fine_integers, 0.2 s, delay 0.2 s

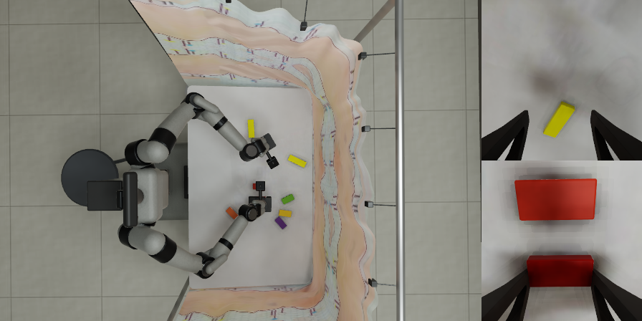R 443 -62 18, 0 12 -99, 100 0 0, 57. L 449 195 107, 0 0 -100, -86 -50 1, 59. Camera 373 119 1991, -1 1 -100, 100 0 -1
44301,-6179,1797,-21635,-21525,-1253,5700,44945,19456,10681,27217,-15610,-50,5934

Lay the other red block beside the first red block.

44487,-5985,1793,-21641,-21540,-1415,1601,44959,19459,10692,27220,-15610,-43,5922
